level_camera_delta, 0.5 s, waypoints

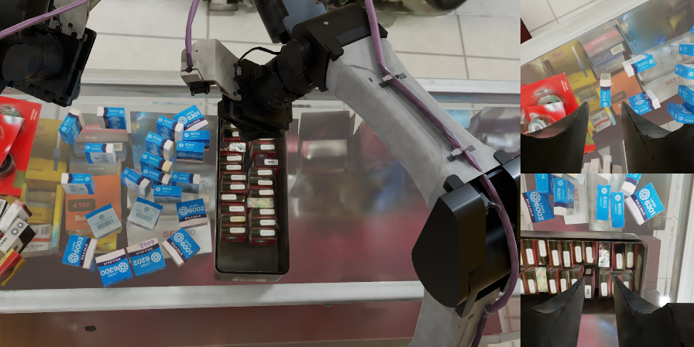R 73 733 365, -52 85 -3, -1 2 100, 28. L -173 723 407, 20 84 50, 93 0 -37, 30. Camera 853, 12 92 37, 99 -13 0

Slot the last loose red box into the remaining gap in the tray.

R600454464501502502517 L500500500500500500501
